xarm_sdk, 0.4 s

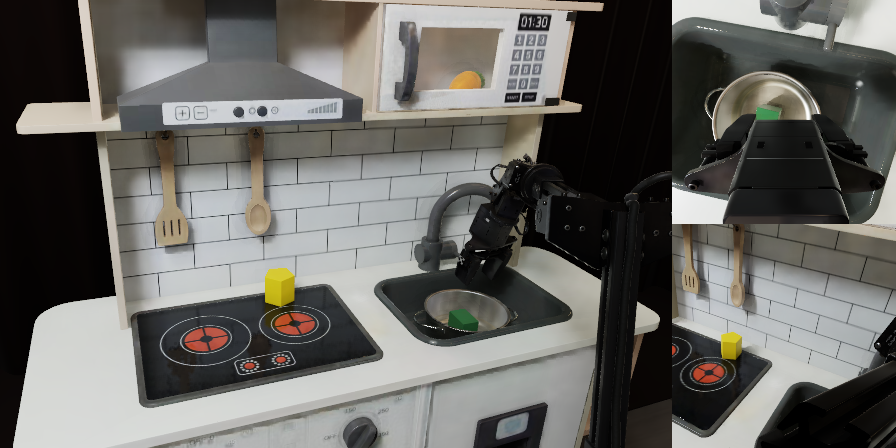R 367 -159 39, 25 11 -96, 16 -99 -7, 43. Camera -199 332 394, 84 -39 -37, -41 -91 4
arm.set_servo_cartesian([367.3, -158.9, 38.7, -175.6, -15.4, 7.8])
arm.set_gripper_position(738)

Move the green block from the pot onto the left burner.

arm.set_servo_cartesian([348.6, -132.1, 21.3, -181.0, -14.3, -6.1])
arm.set_gripper_position(762)
